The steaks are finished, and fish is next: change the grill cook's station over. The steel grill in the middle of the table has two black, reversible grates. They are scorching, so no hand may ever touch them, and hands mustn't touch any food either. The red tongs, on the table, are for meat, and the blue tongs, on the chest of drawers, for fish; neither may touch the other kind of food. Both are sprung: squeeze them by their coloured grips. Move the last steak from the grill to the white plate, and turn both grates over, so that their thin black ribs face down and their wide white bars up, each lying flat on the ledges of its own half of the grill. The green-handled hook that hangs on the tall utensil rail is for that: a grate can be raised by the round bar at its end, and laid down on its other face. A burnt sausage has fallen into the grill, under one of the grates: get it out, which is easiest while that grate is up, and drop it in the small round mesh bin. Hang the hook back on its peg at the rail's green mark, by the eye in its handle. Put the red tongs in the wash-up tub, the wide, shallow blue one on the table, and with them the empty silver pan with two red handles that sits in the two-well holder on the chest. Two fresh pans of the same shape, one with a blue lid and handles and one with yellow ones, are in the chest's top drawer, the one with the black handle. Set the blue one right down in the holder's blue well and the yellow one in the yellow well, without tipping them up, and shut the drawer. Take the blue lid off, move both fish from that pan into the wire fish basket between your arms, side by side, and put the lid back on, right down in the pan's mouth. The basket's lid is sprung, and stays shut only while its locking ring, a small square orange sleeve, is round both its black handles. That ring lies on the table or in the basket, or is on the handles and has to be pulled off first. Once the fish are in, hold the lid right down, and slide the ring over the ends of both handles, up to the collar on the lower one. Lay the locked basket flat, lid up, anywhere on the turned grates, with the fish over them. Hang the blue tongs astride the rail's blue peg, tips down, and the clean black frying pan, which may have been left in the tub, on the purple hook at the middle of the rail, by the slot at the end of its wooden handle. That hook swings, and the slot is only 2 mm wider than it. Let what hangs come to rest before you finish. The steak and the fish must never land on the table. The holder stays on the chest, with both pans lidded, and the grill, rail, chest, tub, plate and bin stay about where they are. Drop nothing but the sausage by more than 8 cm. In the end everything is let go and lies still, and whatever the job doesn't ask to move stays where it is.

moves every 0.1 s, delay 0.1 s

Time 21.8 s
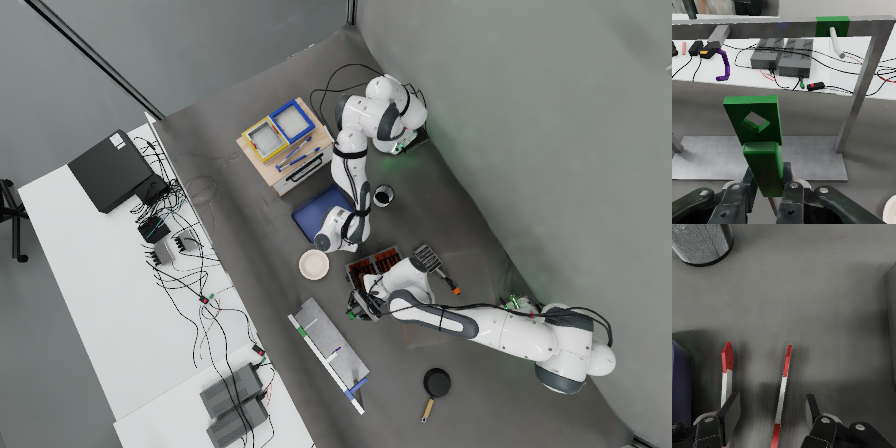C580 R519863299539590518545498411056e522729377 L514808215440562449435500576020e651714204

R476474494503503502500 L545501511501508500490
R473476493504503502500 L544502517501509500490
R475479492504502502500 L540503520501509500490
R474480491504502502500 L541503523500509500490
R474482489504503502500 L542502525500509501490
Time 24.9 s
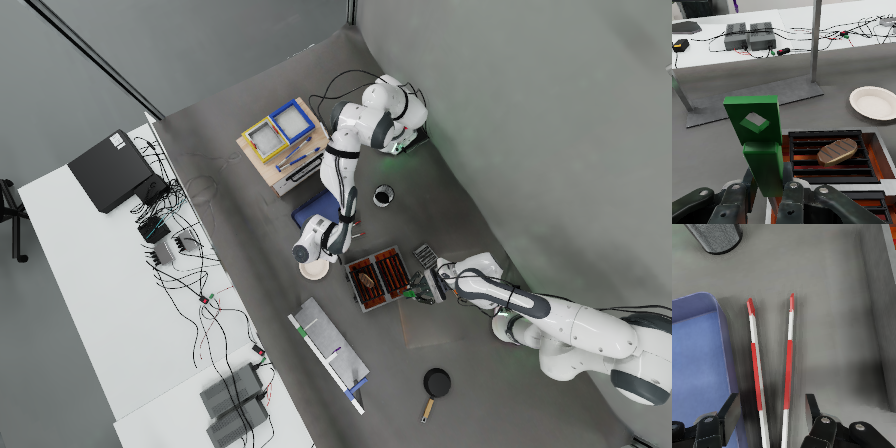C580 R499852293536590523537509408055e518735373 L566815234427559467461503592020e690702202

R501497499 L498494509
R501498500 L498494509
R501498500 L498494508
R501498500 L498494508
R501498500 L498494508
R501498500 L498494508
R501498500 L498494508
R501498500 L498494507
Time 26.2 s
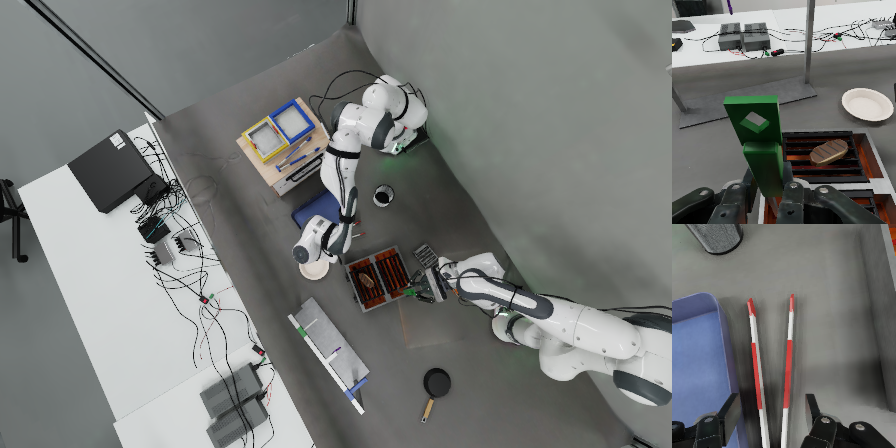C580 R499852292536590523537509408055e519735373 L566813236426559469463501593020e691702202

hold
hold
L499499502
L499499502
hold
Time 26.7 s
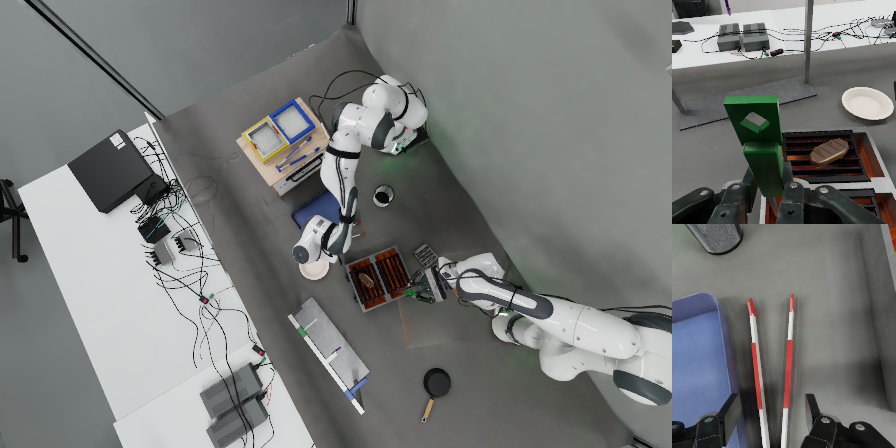C580 R499852292536590523537509408055e519735373 L566813236426559470464502593020e691702202

hold
hold
hold
hold
hold
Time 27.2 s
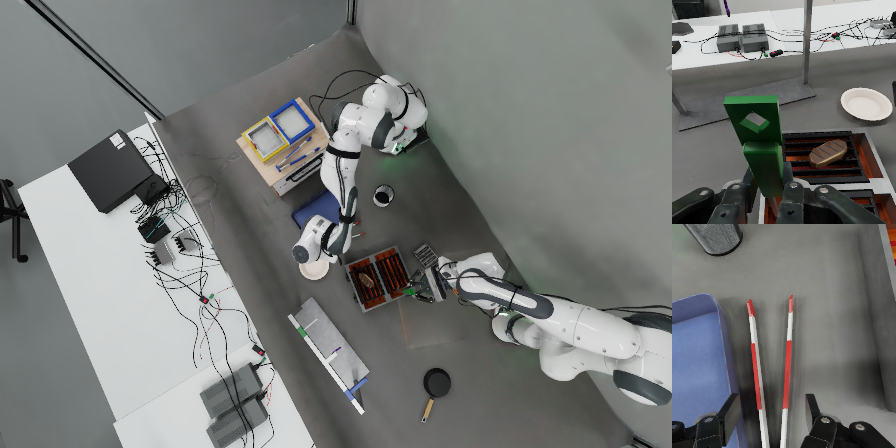C580 R499851292537590523537509408055e519735373 L566813236425559470464502593020e691702202

hold
hold
R507507507500498500500
R514512512500497500500
R518518516500496500500
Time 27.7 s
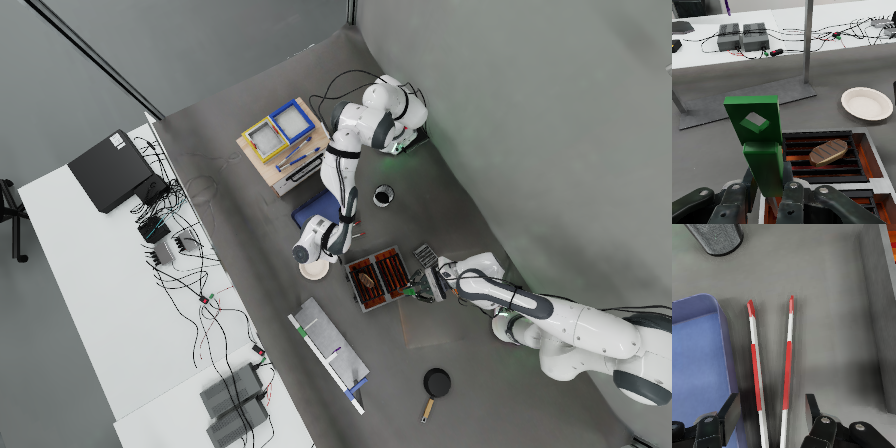C580 R500852293537590524538509408055e519735373 L566813236426560469463502593020e691702202

R519520516500496501500
R514520512499497502500
R508519508
R503518505
R499518503
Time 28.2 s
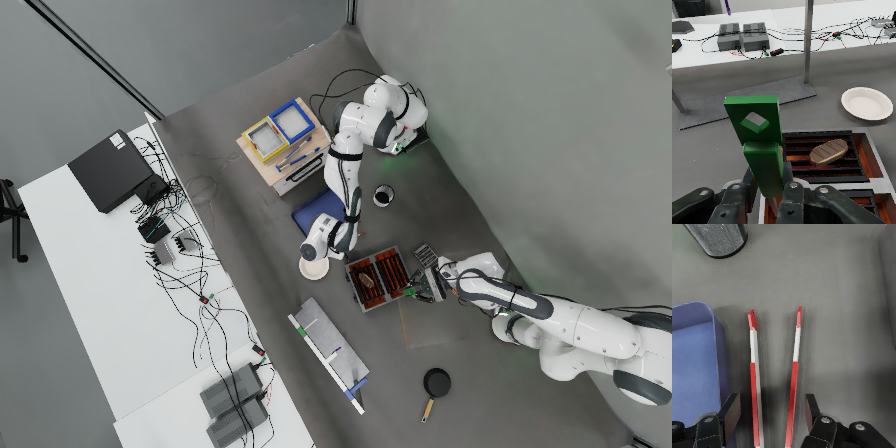C580 R506859297537589525541509409055e520734373 L566813236426560469463502593020e691702202

R498518502
R497518500
R498518499
R498519498
R498520497
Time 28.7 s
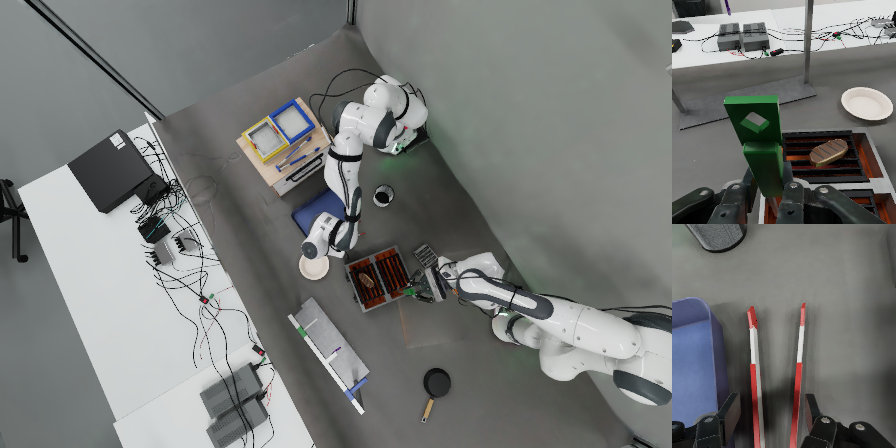C580 R506862298537590525541509409055e520734373 L566813236426560469463502593020e691702202

R497521497
R497519497
R497516497
R497513496
R497511496
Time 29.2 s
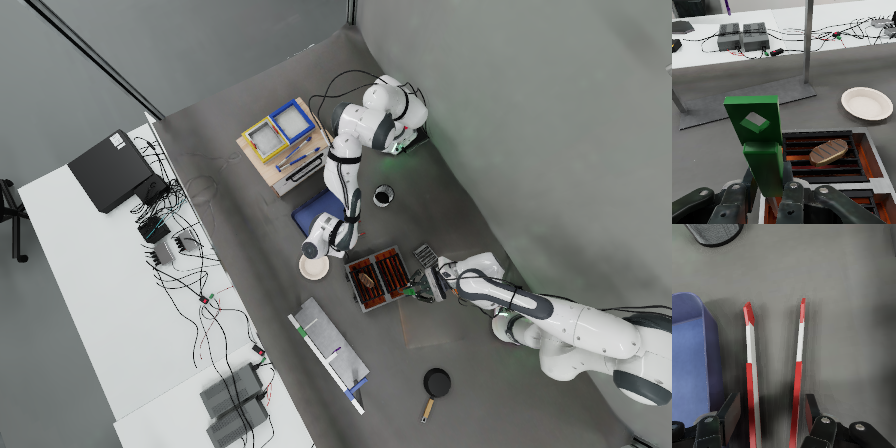C580 R506865298537590525541509409055e519735372 L566813236426560469463502593020e691702202

R496510496
R496510496
R496510496
R496510496
R496510496
R496510497
R497508498
R497505499
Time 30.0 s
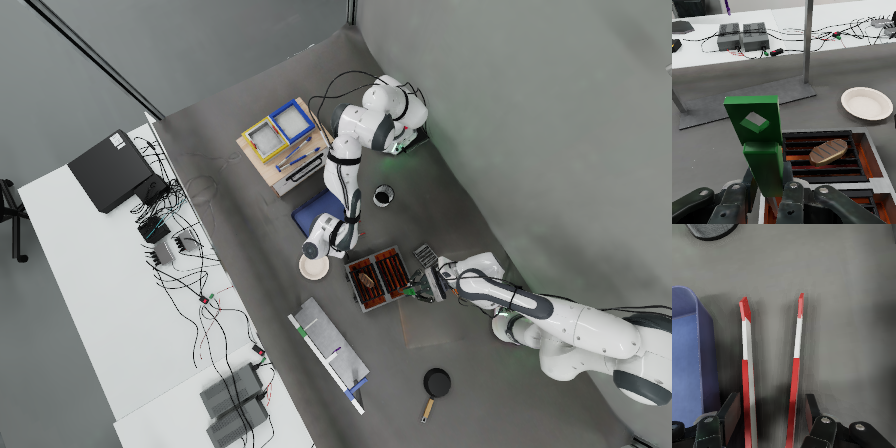C580 R506867298536590524541508409055e519736372 L566813236426560470463502593020e691702202

R497502498
R497500498
R497500498
R497500498
R497499498
R497499498
R498499498
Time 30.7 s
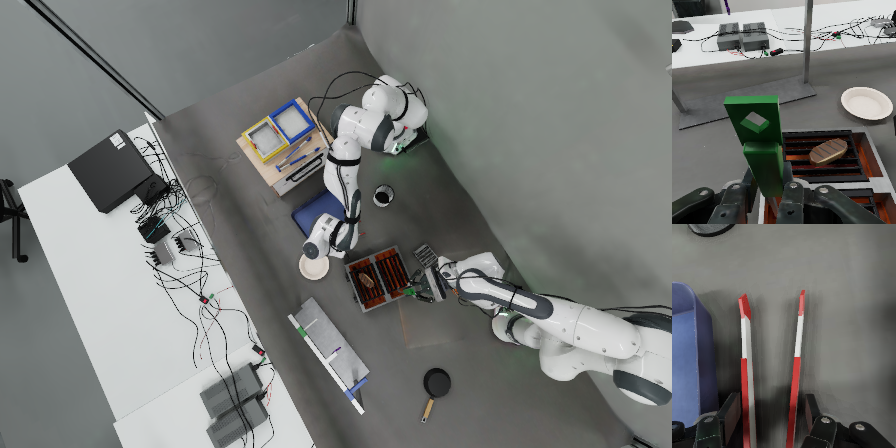C580 R506867298536590525541508409055e519737371 L566813236426560470463502593020e691702202

R498499498
R498499498
R498499498
R498499498
R499499498
R500500498
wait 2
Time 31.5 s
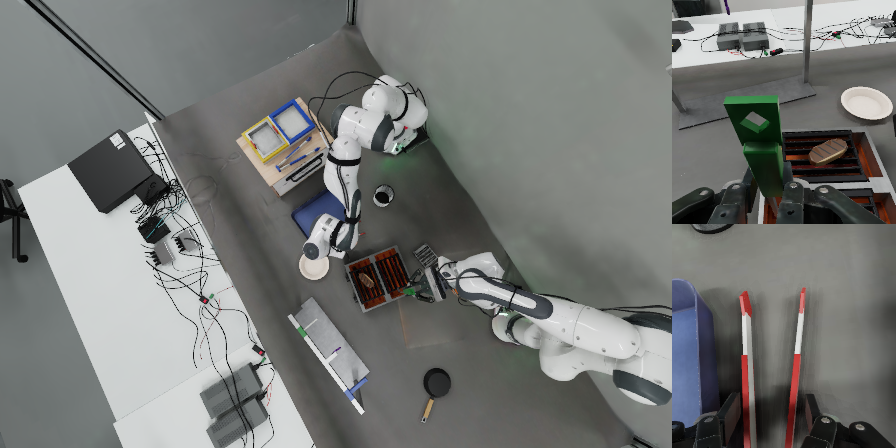C580 R505867297535591525542508410055e519737371 L566813236426560470463502593020e691702202

hold
hold
R500500500501501499483
R500500500501501499483
R500500500501501499485
hold
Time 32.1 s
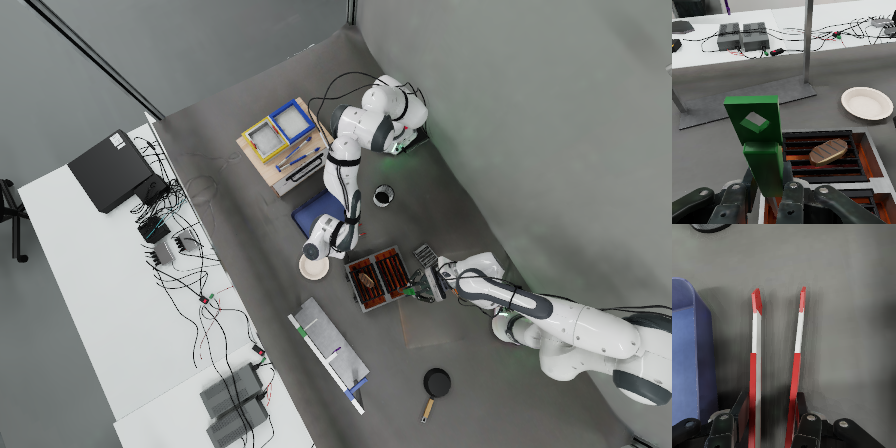C580 R505867297535591525542508410039e518737371 L566813236426560469463502593020e691702202

R501500502
R501500502
R501500502
R501500502
R501500502
R501500502
R501476502
R501452502
R501433499499502502500
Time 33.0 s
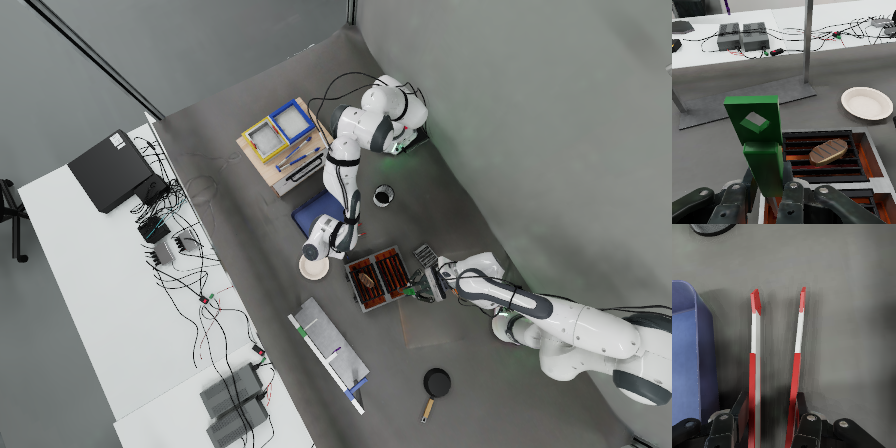C580 R505865297536590526542509410039e519735372 L566813236426560469463502593020e691702202

R502421497498504504500
R508424493496508508500
R514433489494512511500
R520446487492516514500
R524455486491519516500
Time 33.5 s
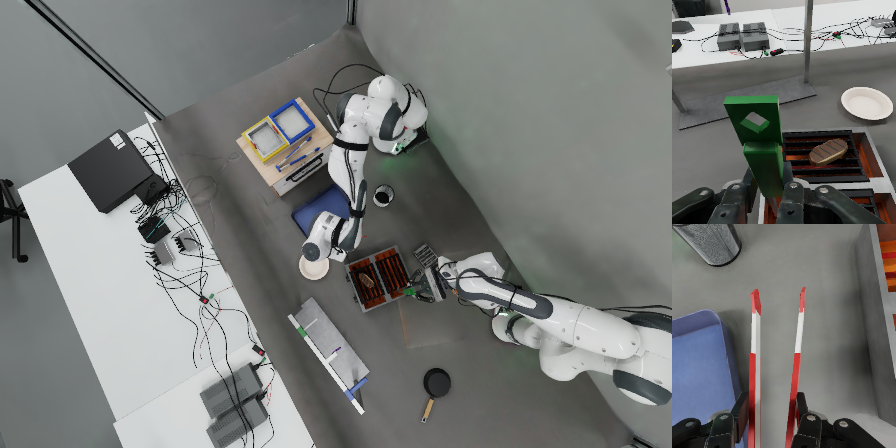C580 R504841291528594520532510406039e525726378 L566813236426560469463502593020e691702202

R525460486491520516500
R524461486491521517500
R520464487491521516500
R516466487492521516500
R510472487494522515500
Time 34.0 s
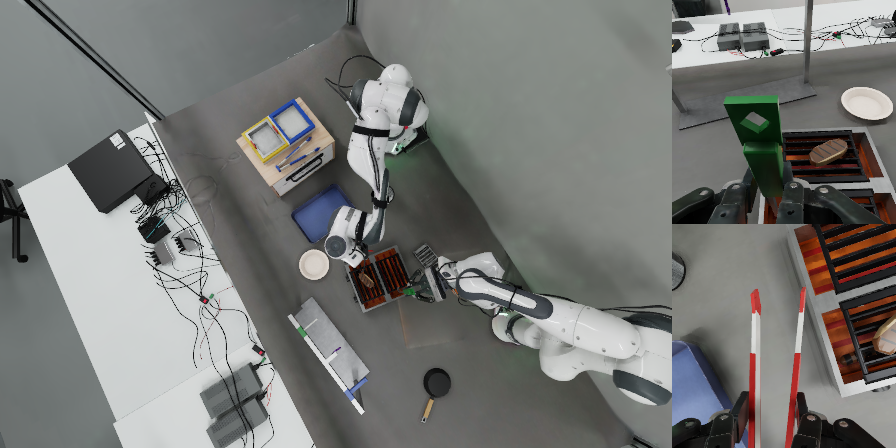C580 R512829281512599505504505400039e536718383 L566813236426560469463502593020e691702202

R507476486495523514500
R505482484496524512500
R503486482496524510500
R502490479497525508500
R500493475497525506500
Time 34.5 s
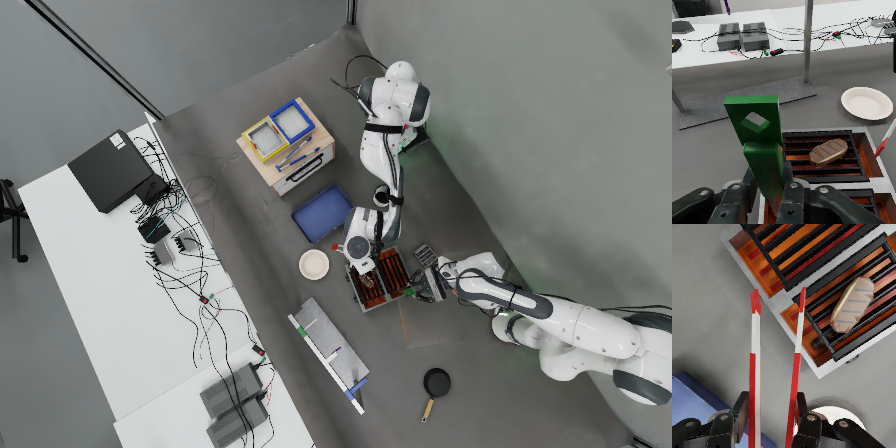C580 R516823275499600501472501404039e541716383 L566813236426560469463502593020e691702202

R499497473498525504500
R498501473498522502500
R497503476499519501500
R497502483500512501500
R497500486500510501500
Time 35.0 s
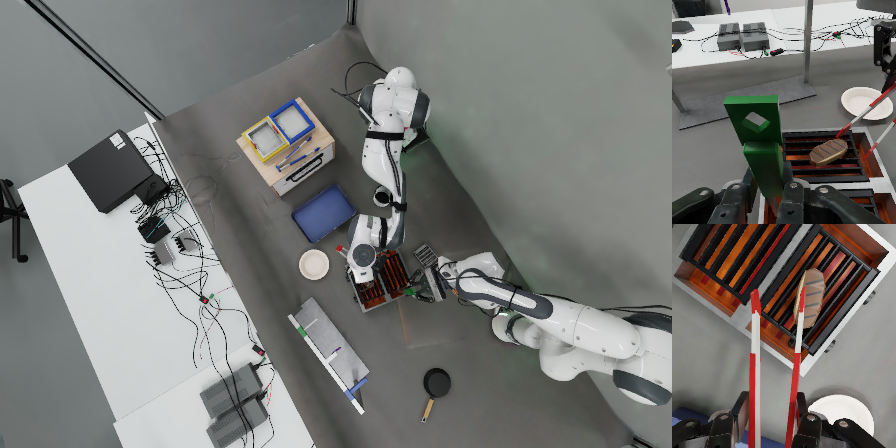C580 R517824267497600500447498415039e541719378 L566813236426560469463502593020e691702202

R498498487500509502500
R499497487500509502500
R499497487500509502500
R499497487500509502500
R499498488500508502500
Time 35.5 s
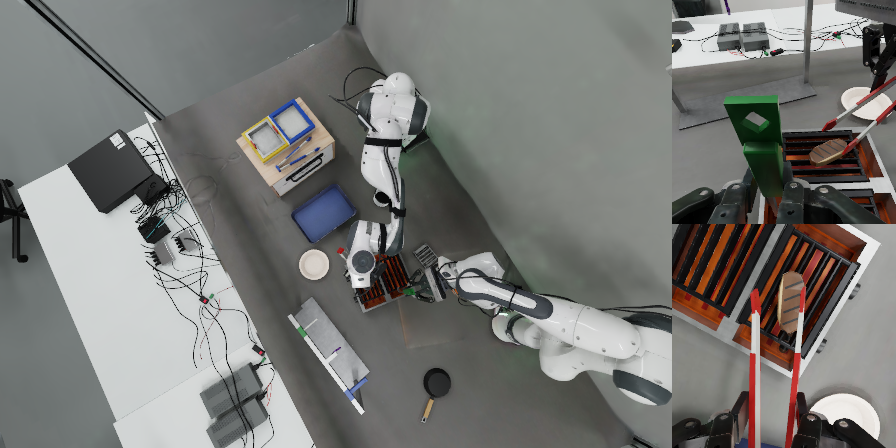C580 R517825263497600501437499423039e540721375 L566813236426560469463502593020e691702202

R498497491499505502500
R498496494
R498495496
R498494497
R499494497
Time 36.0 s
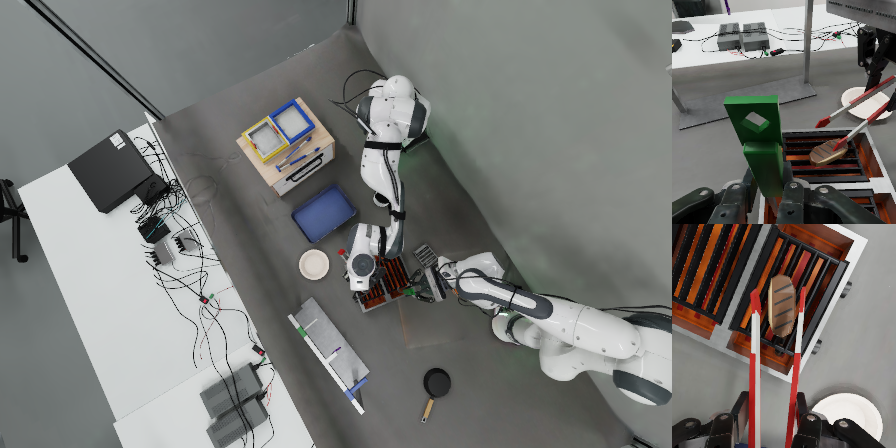C580 R517826262497600501433499426039e540723373 L566813236426560469463502593020e691702202

R499495497
R499495497
R499495498
R499496498
R499496499
R499496499
R499496499
R499496499
R499496499
R499496499
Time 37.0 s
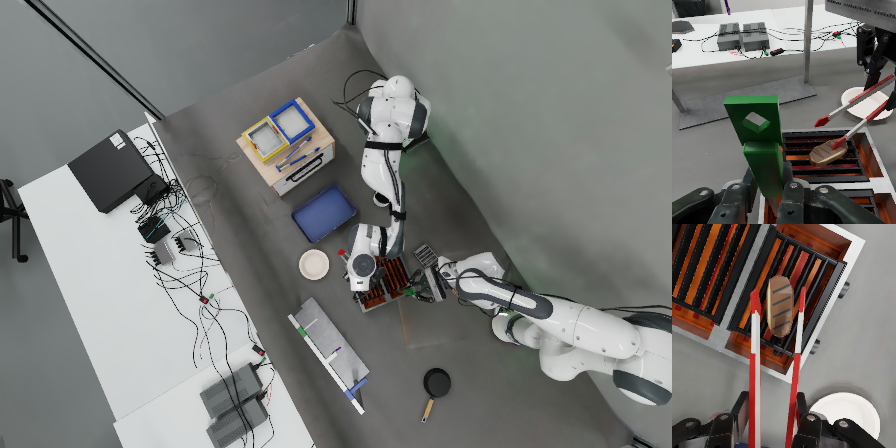C580 R516826261496600501433498426039e541723373 L566813236426560469463502593020e691702202

R500496499
R500497500
R500498501
R499498501
R499498501
R500498501
R500498501
R500498501
R500498501
R500498501
R498509503504501497500
R497518504507501494500
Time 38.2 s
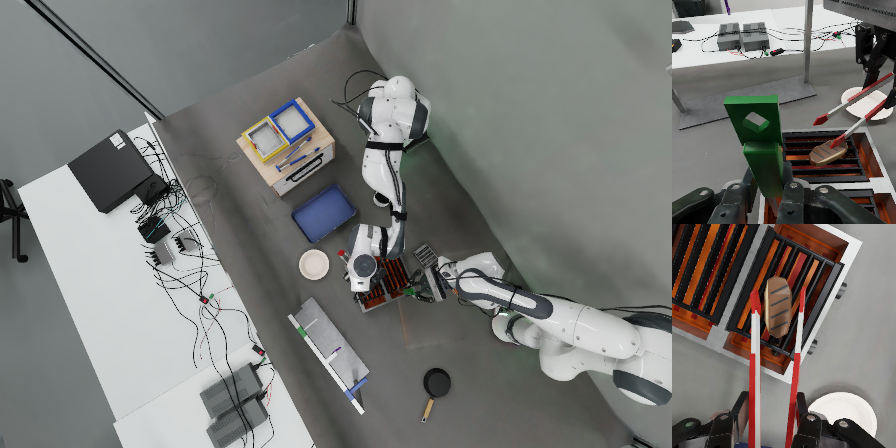C580 R516825261495600501433498426039e541724372 L566813236426560469463502593020e691702202

R497519503507501493500
R498524498507501492500
R500525496506501491500
R502521496504500491500
R504517495502500492500
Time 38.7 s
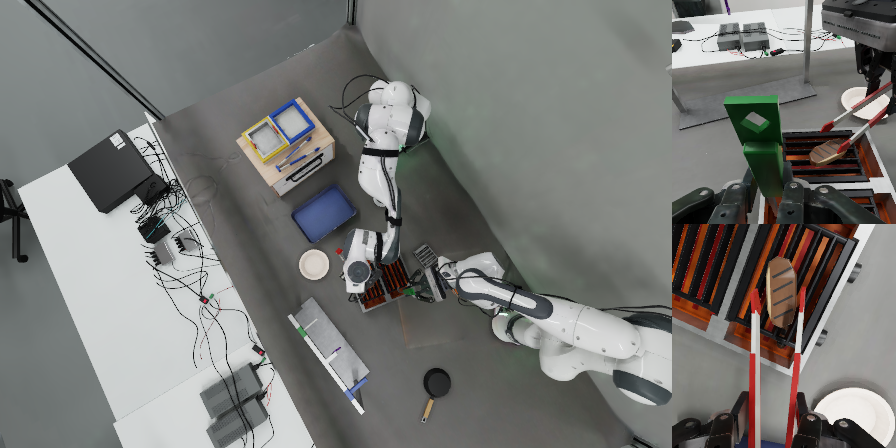C580 R514832263498600510432506427039e539727368 L566813236426560469463502593020e691702202

R505514496501499493500
R506512497500499493500
R507511497500499494500
R507510497500499494500
R506511497499499494500
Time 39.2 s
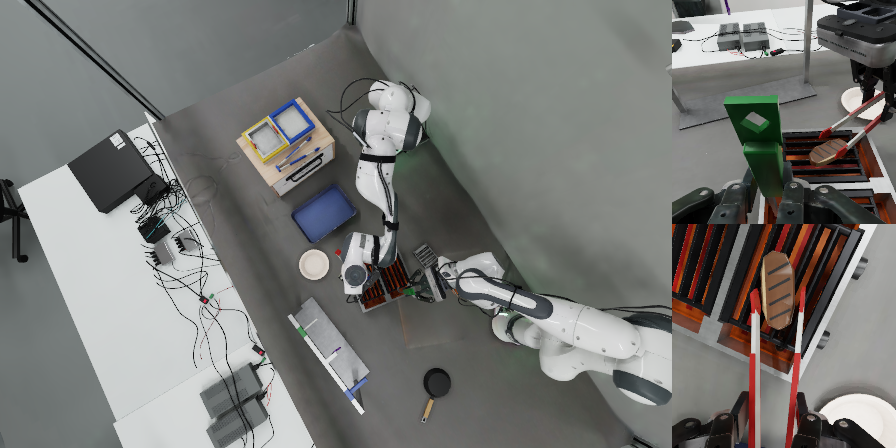C580 R514836263499599511432508428039e538730366 L566813236426560469463502593020e691702202

R506512496499499494500
R506512496499499494500
R505510495499499494500
R505507495499499495500
R505505495498499495460
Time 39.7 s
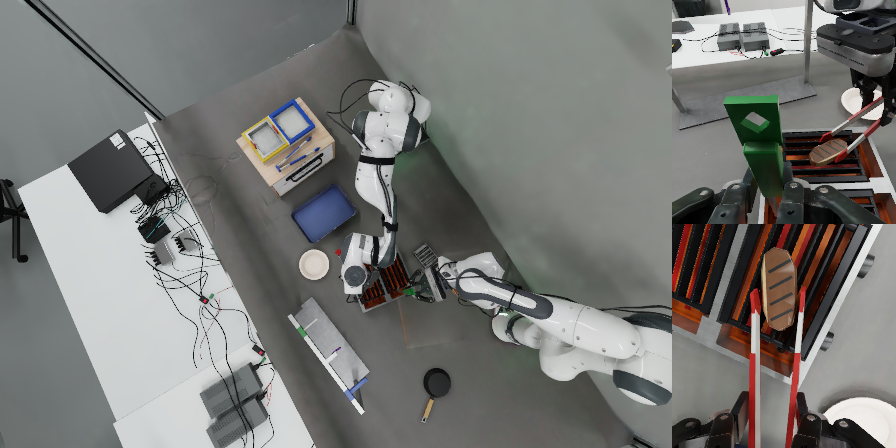C580 R514838263500599512432509428039e537731365 L566813236426560469463502593020e691702202

R505504495498499495460
R505504495498499495462
R505504496498499495464
R505504496498499495464
R505504496499499495464
R505504496499499495490
R505504496499499495490
R505504496499499495490
R505504496499499495490
R505504497499499495490
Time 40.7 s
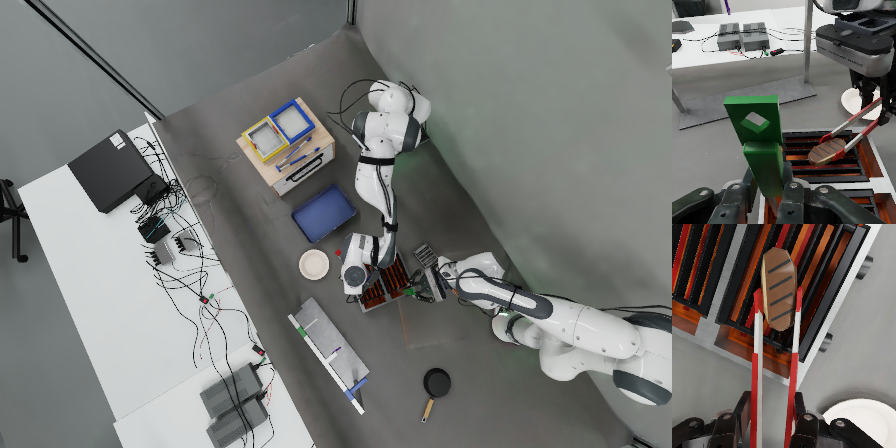C580 R514838263501599512432509427036e537731365 L566813236426560469463502593020e691702202

R503503497499500496490
R502502499
R502502499
R502502499
R502502499
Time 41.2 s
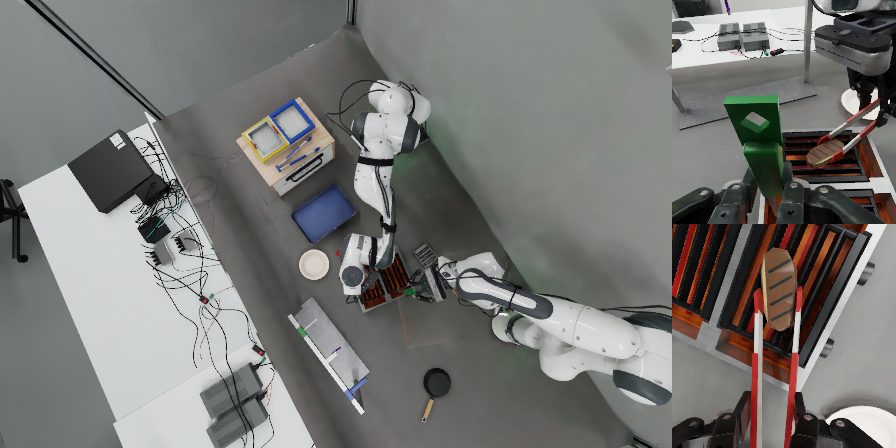C580 R515839262503599511432510427036e537732365 L566813236426560469463502593020e691702202

R502502500
R502501500
R502501500
R502501500
R502501500
R502501500
R502501500
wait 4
R501489500
R501477500
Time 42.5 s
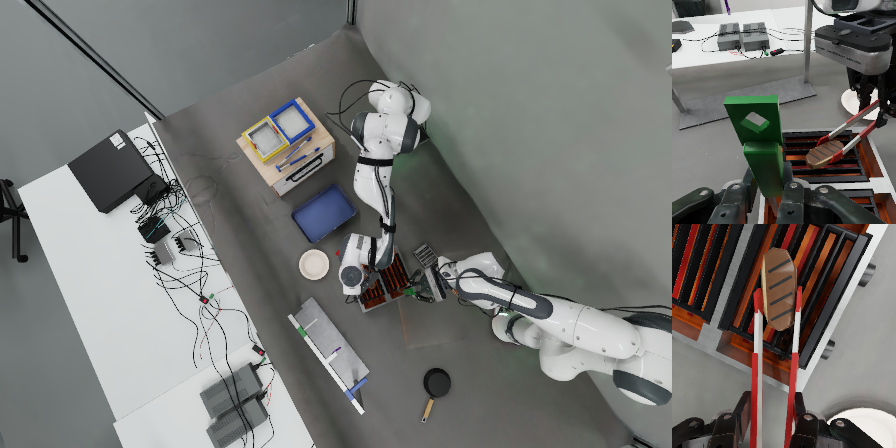C580 R515839262504599511432511427036e536732365 L566813236426560469463502593020e691702202

R497468501
R493461505
R480467513501502500490
R468476520501504500490
R468486522501504500490
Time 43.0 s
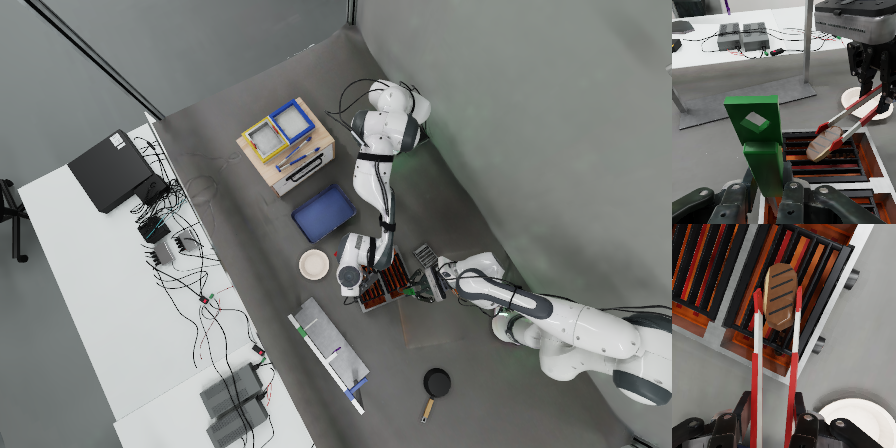C580 R511831261505599509431510428036e535731366 L566813236426560469463502593020e691702202

R463493524501504500490
R462496526502504500490
R465496525502504501490
R464496526502504501490
R463497527502505501490
